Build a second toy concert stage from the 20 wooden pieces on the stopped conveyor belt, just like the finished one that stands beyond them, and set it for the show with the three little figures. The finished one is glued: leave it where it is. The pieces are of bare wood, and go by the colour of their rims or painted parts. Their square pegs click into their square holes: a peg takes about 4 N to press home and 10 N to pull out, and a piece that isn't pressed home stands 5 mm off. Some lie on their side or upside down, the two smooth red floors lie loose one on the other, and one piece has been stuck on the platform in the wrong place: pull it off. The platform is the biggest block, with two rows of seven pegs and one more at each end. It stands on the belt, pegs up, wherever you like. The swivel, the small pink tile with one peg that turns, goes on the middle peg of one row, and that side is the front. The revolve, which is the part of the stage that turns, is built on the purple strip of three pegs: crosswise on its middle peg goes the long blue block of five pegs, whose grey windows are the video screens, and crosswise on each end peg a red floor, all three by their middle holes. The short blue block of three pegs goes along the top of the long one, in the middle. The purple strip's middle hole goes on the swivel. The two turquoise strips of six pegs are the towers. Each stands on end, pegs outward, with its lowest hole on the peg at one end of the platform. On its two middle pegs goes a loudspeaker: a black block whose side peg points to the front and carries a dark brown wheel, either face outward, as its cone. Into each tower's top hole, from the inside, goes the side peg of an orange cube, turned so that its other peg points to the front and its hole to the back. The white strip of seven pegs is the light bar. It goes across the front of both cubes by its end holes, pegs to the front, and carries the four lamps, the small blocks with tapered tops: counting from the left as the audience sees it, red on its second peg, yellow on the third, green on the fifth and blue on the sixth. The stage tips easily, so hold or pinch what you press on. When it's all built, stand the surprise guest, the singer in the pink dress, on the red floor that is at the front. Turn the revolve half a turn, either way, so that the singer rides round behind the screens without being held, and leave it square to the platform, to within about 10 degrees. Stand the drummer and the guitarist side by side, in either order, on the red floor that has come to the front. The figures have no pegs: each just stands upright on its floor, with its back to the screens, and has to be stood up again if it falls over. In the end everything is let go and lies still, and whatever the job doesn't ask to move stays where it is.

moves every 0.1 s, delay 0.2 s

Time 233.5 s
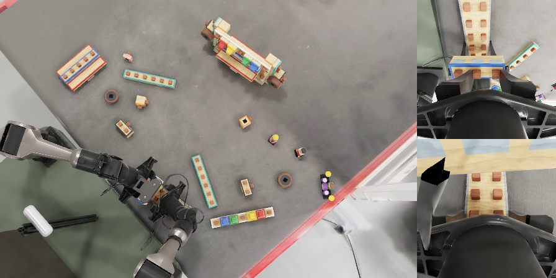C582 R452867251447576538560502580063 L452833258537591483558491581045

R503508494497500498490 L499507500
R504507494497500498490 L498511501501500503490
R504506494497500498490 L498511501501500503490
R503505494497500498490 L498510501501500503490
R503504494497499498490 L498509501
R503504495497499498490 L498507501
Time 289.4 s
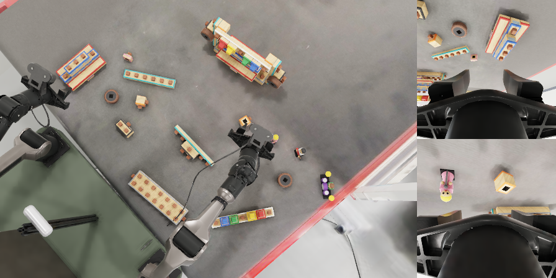C582 R540845304522576562411490544076 L380820338531579553414500551058

R514494481497501505500
R505491489499501504500
R502489492499500504500
R500489493500500504500
R501489492500501505500
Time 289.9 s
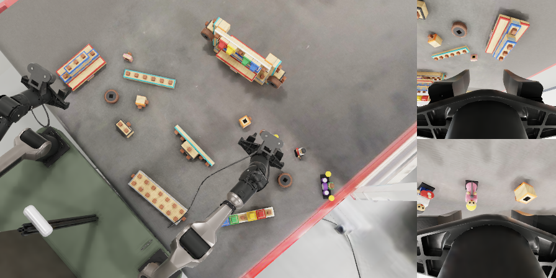C582 R548847297523580555411494546076 L380820338531579553414500551058

R501489492500501505500
R500489493501501504500
R499489494501501504500
R498489494501500504500
R498490494501500504500
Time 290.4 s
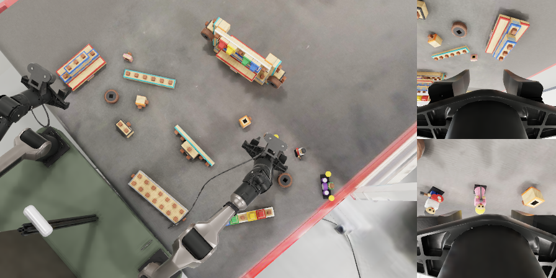C582 R551848294523582552412495547076 L380820338531579553414500551058

R497489496501500504500
R495487499502500504500
R493486501502500504500
R493486501503500504500
R493486501503500504500
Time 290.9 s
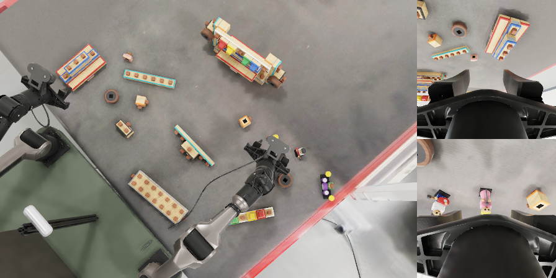C582 R552849292523583550412496548076 L380820338531579553414500551058

R492487501503500504500
R494487502503500503500
R496488502503500502500
R498489501
R499494500
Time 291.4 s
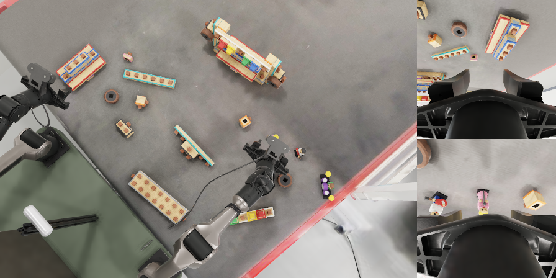C582 R551848292520584551412492547076 L380820338531579553414500551058

R499498500
hold
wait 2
R505501492497500500493
R511501484495501501493
R518504473492503501500
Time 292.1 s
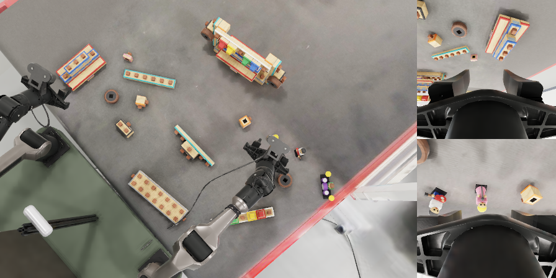C582 R551846292520583552413491548073 L380820338531579553414500551058

R523508465490504502500
R519511470491504502500
R518518469491503502500
R517524468490503503500
R517526467490503503500
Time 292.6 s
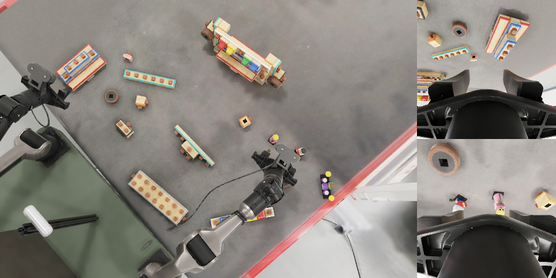C582 R558845281521587544415495552070 L380820338531579553414500551058

R517530466489503503500
R516532466489503502500
R513531470490502502500
R510534480492501502500
R506536489494500502500
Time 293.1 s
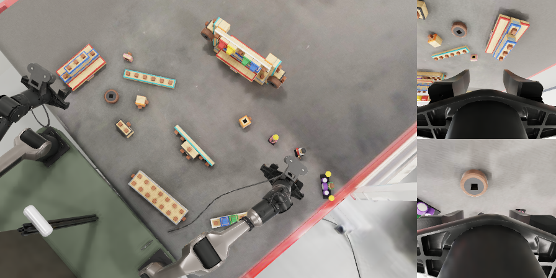C582 R565853268522592533417499556070 L380820338531579553414500551058

R504535494495500502500
R502526496496500501500
R501522497497499500500
R501521499
R501521500
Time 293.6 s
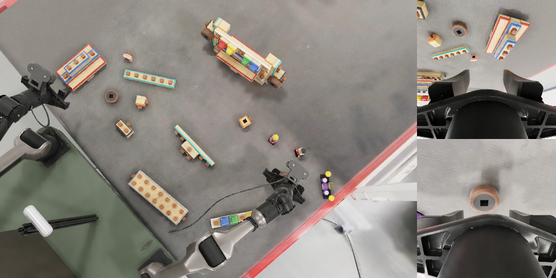C582 R567861266521593530418500557070 L380820338531579553414500551058

R499521500497499501500
R498518500497499501500
R498517500
R498518500
R498519500
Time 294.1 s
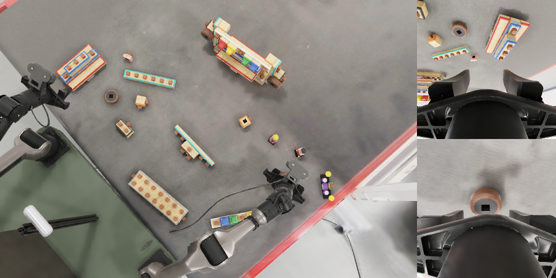C582 R568864266521593530418500557070 L380820338531579553414500551058

R498518500
R497515500
R497512500
R497511500
R497510500
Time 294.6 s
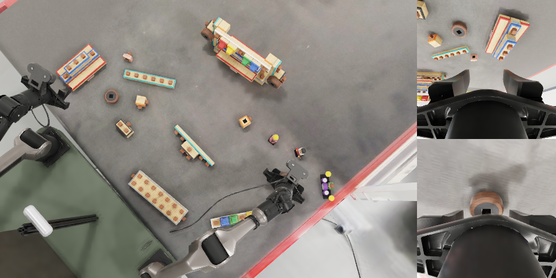C582 R568867266521593530418500557070 L380820338531579553414500551058

R497510500
R498509499
R498506499
R499503499
hold
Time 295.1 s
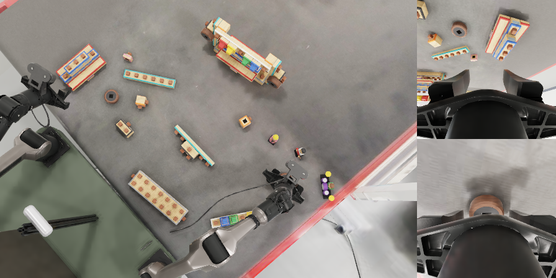C582 R568869266520594528418500557070 L380820338531579553414500551058

hold
hold
R500500500500500500468
R500500500500500500468
R500500500500500500482
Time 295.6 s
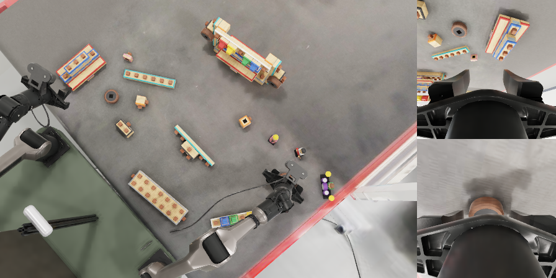C582 R568869266520594528418501557056 L380820338531579553414500551058

R500500500500500500488
R500500500500500500488
R500500500500500500488
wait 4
R500492500
R500485500
R492477506499496500490
R485469512500492500490
R475469520500488500490
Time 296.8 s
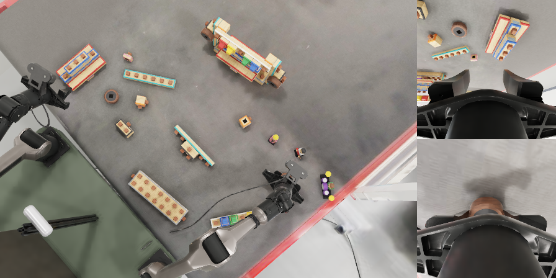C582 R567868266519594527417501556051 L380820338531579553414500551058

R469472525501485500490
R469478525502485500490
R466481524502485501490
R463483522501484501490
R465485519500485501490
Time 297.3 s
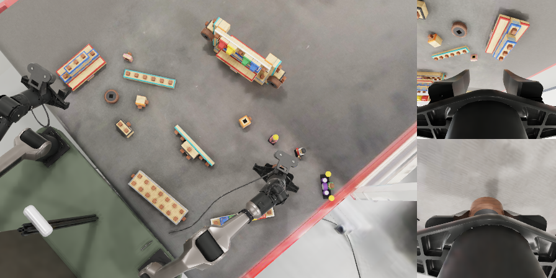C582 R557860275515594530408502538051 L380820338531579553414500551058

R463486519500485501490
R460486519501484502490
R463488516501485502490
R461489515501484502490
R458489515500484502490
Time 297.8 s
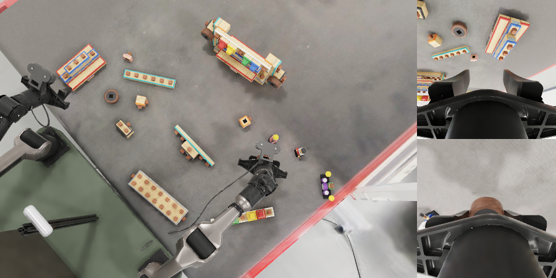C582 R544857283508594533401503516051 L380820338531579553414500551058

R462490513500486503490
R459491512500485503490
R456492512500483503490
R461493509500485503490
R459494507500485503490
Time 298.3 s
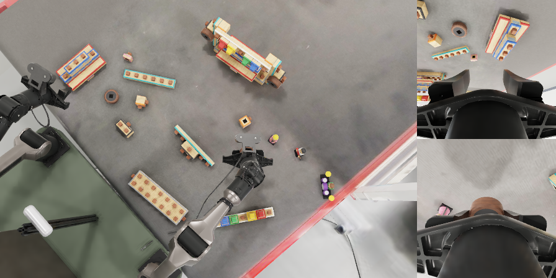C582 R529854289501594533400504494051 L380820338531579553414500551058

R455495507500483504490
R460496505500485504490
R458497504500485504490
R454497504499483504490
R459498502499485504490
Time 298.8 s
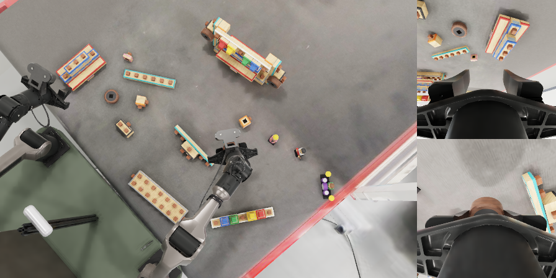C582 R515853293494594533404504472051 L380820338531579553414500551058

R457499501499484504490
R453500499499483504490
R460500498499486504490
R459501496499485505490
R459502495498485505490
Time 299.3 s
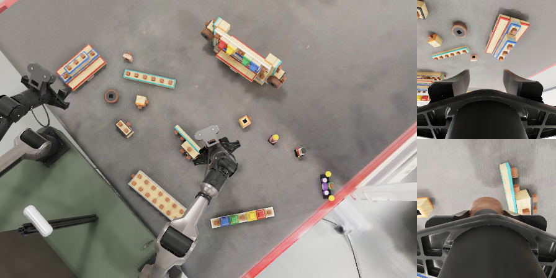C582 R500852295488594531413505451051 L380820338531579553414500551058

R461503494498486505490
R465504494498488505490
R469504494498490505490
R473504493498491505490
R478503494498493505490
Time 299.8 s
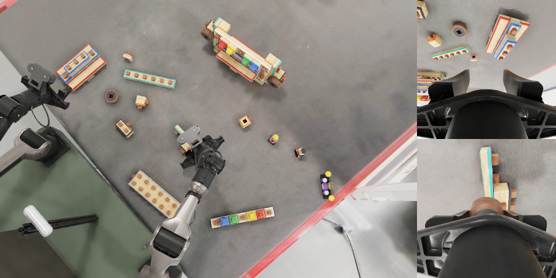C582 R488854294482594528424504435051 L380820338531579553414500551058

R482505495498496505490
R486507495498498505490
R487509496498498505490
R488509497498498505490
R489509497498499505490
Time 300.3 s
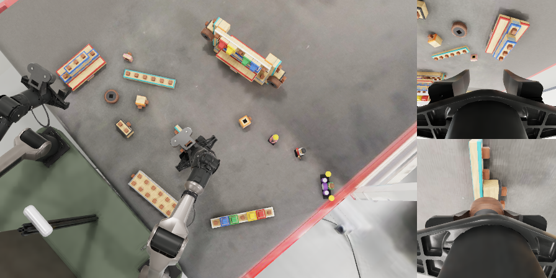C582 R484855293480595526428504430051 L380820338531579553414500551058

R489509497498499505490
R490508496498500505490
R491507497497500505490
R492505497497500505490
R492504497497500505490
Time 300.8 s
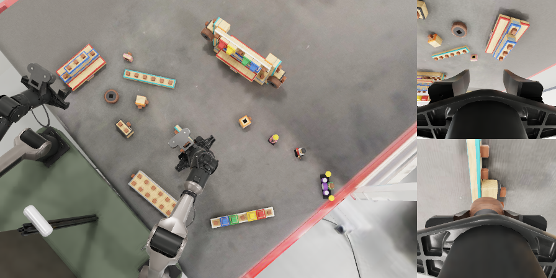C582 R483857293480594526430505429051 L380820338531579553414500551058

R492505497497500505490
R492505497497500505490
R493504497498500505490
R495503498498500504490
R497501498
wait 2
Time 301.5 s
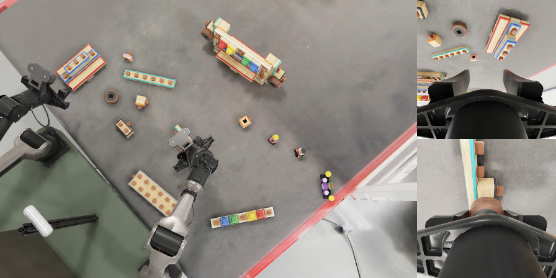C582 R481858293477594525429501429051 L380820338531579553414500551058

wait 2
R503500499501501499490
R506501498501502499490
R504503499
R501504499
R500505500
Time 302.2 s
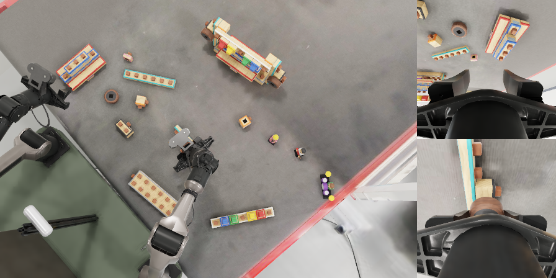C582 R481858292476594524429500430051 L380820338531579553414500551058

R500505500
R500504501
R500505501
R501505502
R501505503
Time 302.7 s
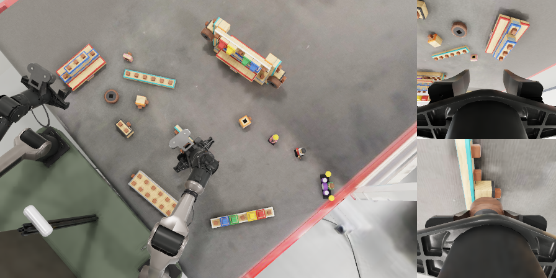C582 R481859292476594525429500430051 L380820338531579553414500551058

R501505505
R501505506
R501505506
R500505506
R500506502
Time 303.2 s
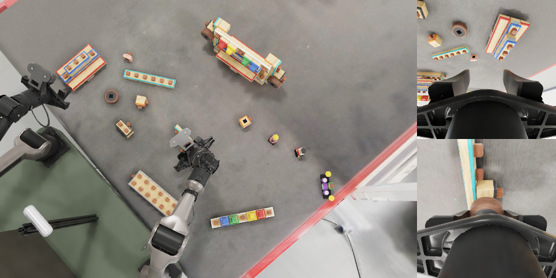C582 R481859293476594525429501430051 L380820338531579553414500551058

R501507499
R500507498
R500507498
R501507498
R501507498
R500507498
R500506498
R501506498
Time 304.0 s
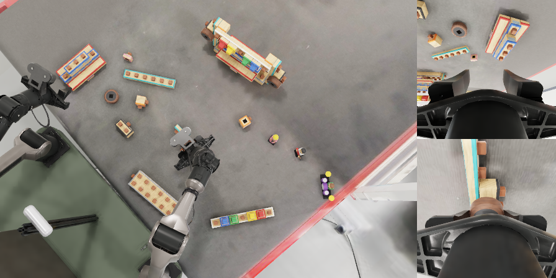C582 R482859294476594526428501430051 L380820338531579553414500551058

R500506498
R497505497
R493503496
R494503495
R496504493
R497504492
R497504491
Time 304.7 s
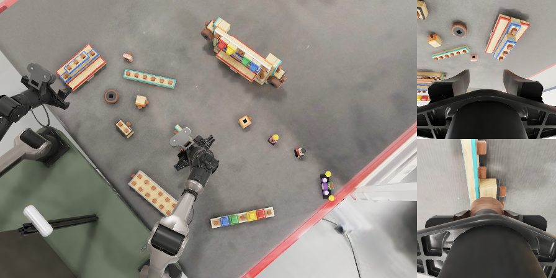C582 R482859294478593528428503431051 L380820338531579553414500551058

R497504491
R497504491
R496503494
R497501499
R498498503
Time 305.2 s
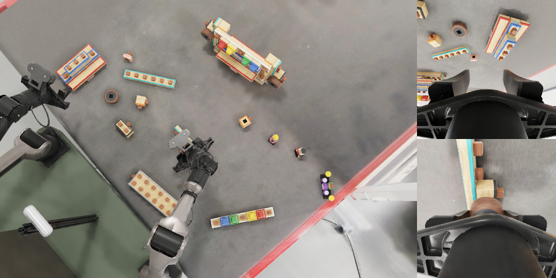C582 R480860292477594526428501431051 L380820338531579553414500551058

R498498504
R499498505
R500498507
R500498507
R500498507
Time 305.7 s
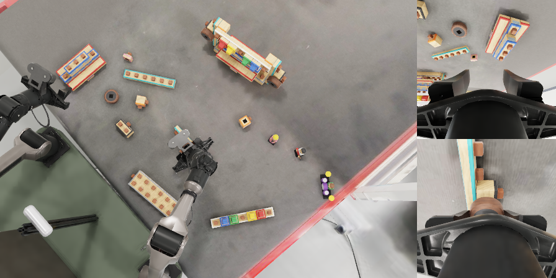C582 R480860293477594526428501431051 L380820338531579553414500551058

R501499503
R503500500
R504500498
R504500498
R504500498
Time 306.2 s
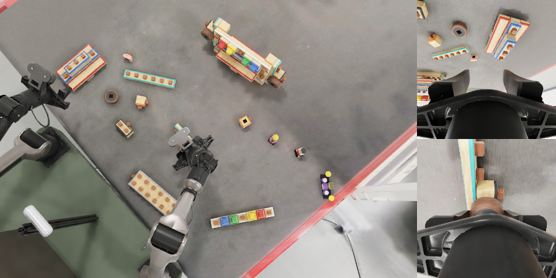C582 R480860294477594526428501431051 L380820338531579553414500551058

R504500498
R504500498
R504500498
R503500498
R502500499
R502500499
hold
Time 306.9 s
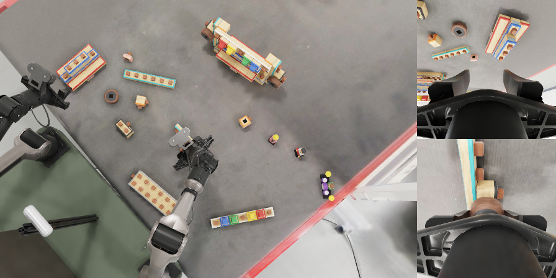C582 R481860294477594526428502431051 L380820338531579553414500551058

R500503499
R499506499499499500490
R498508498
R498509497498499500490
R497511496497499500490
R497513494496499501490
R497515493495499500490
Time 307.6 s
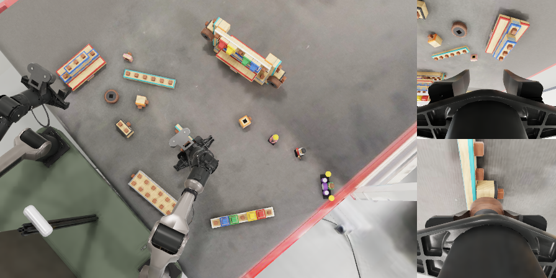C582 R481861294477594526429502430051 L380820338531579553414500551058

R497515493496499500490
R497516492495499501490
R496518491494499501490
R496519490494499501490
R500500500500500500490
hold
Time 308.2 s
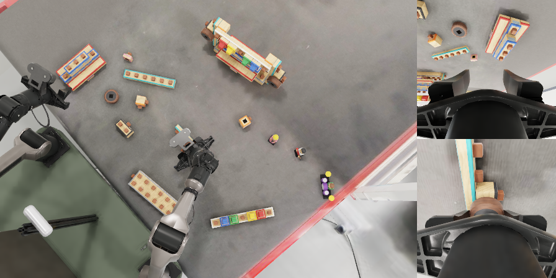C582 R481862293477594525429502430051 L380820338531579553414500551059

R500502499
R500503499
R500500501
R500497502501500500490
R500498502
R500498502
R500498502
R500498502
R500498502
R500498502
R500498502
R500498502
R500498502
R500498502
R500498502
R499499501
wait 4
R499491500
R499482500
R504474501500505500490
R509468502500510500490
R517469504500518500490
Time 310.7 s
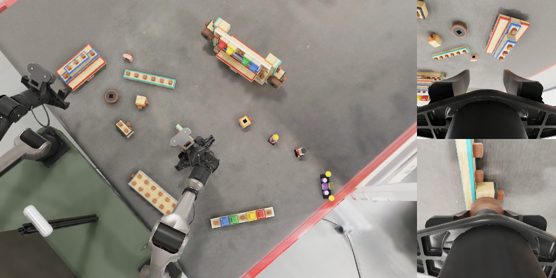C582 R482859294477594525429502430050 L380820338531579553414500551059

R522474504501522500490
R526478504501525500490
R528480504501526500490
R529480504501526500490
R531480504502526499490
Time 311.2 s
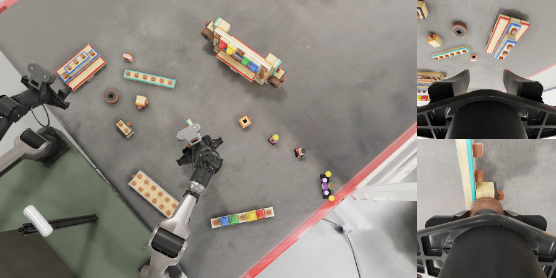C582 R490851295484595528412500452050 L380820338531579553414500551059

R532481503502526499490
R533482502503526499490
R533483501503527498490
R534484500503527497490
R535484500504527497490
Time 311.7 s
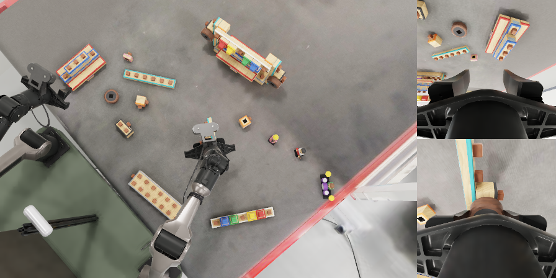C582 R501848294493595530401498485050 L380820338531579553414500551059

R536485499504526497490
R536486498504526496490
R536487497504526496490
R537489496504526496490
R537490495505526495490
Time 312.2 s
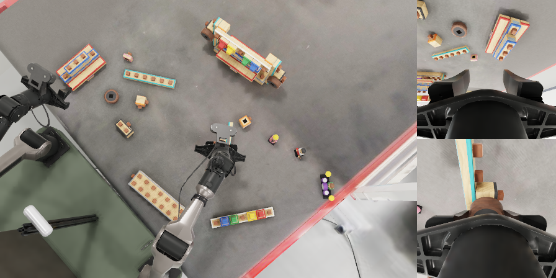C582 R511846291504596528402498520051 L380820338531579553414500551059

R537492494504526495490
R537494492504526495490
R536496490504526495490
R536498489503525495490
R535500488503525494490
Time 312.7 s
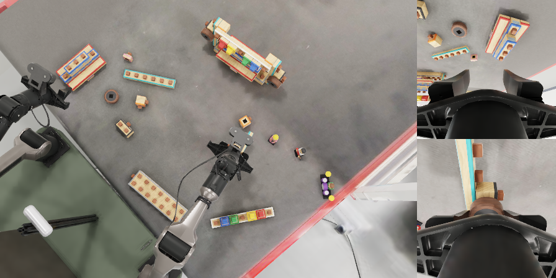C582 R522846287514596525416498553051 L380820338531579553414500551059

R534502486503525495490
R533503485503525494490
R532504484503525494490
R531506483502524494490
R531507482502524494490
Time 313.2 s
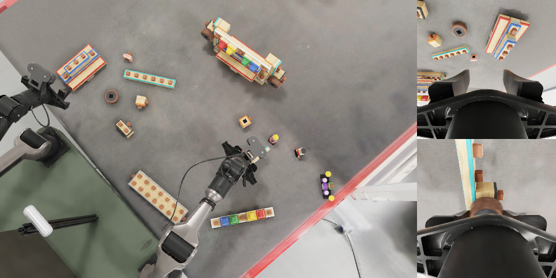C582 R531849280523596519440499580051 L380820338531579553414500551059

R529507482502523494490
R527508482502521494490
R523509486501517494490
R520510489501513494490
R517506493501508494490
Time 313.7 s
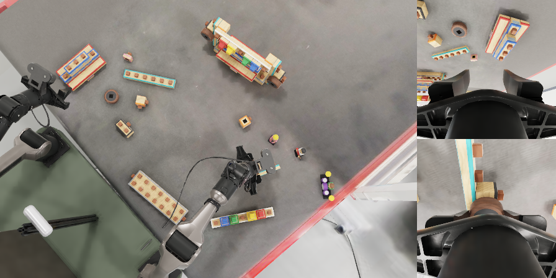C582 R538854272527596510469499595051 L380820338531579553414500551059

R514505497500503493490
R513504499500500493490
R512504500500499493490
R511504500500499494490
R511503500500498494490
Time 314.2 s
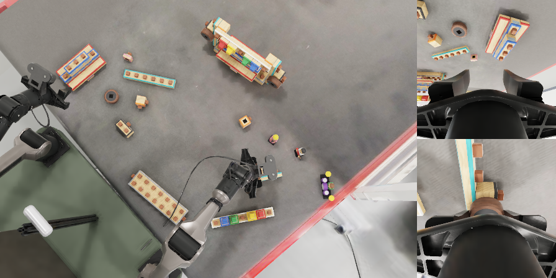C582 R539859270528596508478499597051 L380820338531579553414500551059

R511503500500498494490
R511503500500498494490
R510502499499498494490
R510502499499498495490
R509501499499498495490
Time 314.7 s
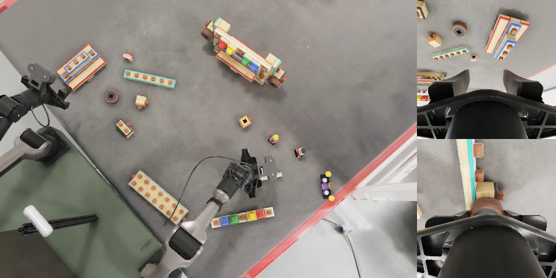C582 R539861270530595509478498598051 L380820338531579553414500551059

R509501499499498495490
R509500499499498495490
R509500498499498495490
R507500498499498496490
R505500499
R503499499
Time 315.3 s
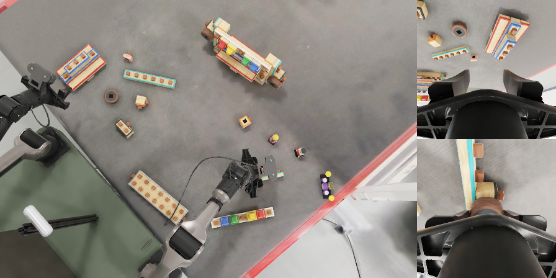C582 R541861270532594509476499597051 L380820338531579553414500551059

R502499499
hold
hold
R500499500500500500515 L507493507501501500491
R498498501501500500515 L514486514502501499491
R498499501501500500510 L523480521503502498495
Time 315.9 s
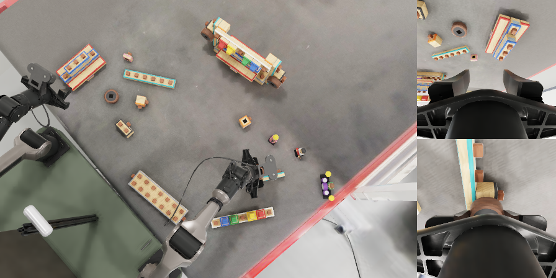C582 R542861270533594509476499597054 L381819338531579553414500552055

R497499502 L528478525504501497500
R497497502 L528478525505501497500
R496491502 L529478525505501497500
R494486502 L531479524506501497500
R493482502 L533477524506502496500
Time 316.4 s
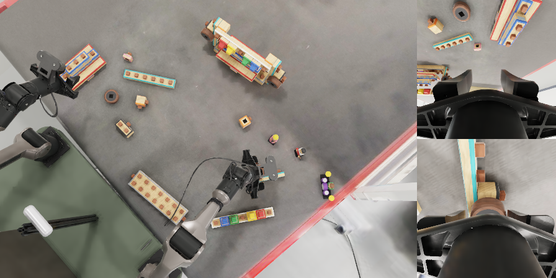C582 R542862270533594509476499597064 L392813347534578553416500554050

R493483503 L522482517505501497500
R492477503 L523482516505501497500
R491471502 L527481516506501496500
R490465501 L534478519507501496500
R491472502 L524481514506501496500
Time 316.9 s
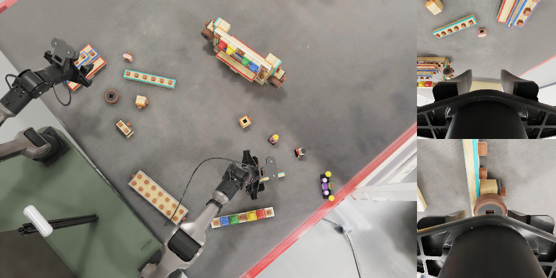C582 R541857269534594508477500597064 L404809355537575555417500556050

R491470494501498500500 L524481512507501496500
R490466487502497500500 L528479512507501495500
R490460481502497499500 L535477514508501495500
R492471484 L525479511507501495500
R492474481501498500500 L525479509507501495500
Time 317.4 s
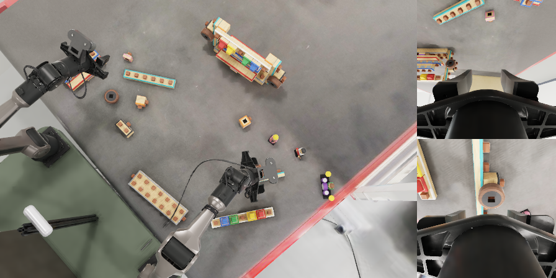C582 R540844266535593511475498597064 L417806361539572557418500557050

R490474477501497500500 L529477508508502494500
R488470473502497500500 L536475509509502494500
R490476481 L525477507508502494500
R489478481502497500500 L525477505508502494500
R486479478501496500500 L528475504508502493500
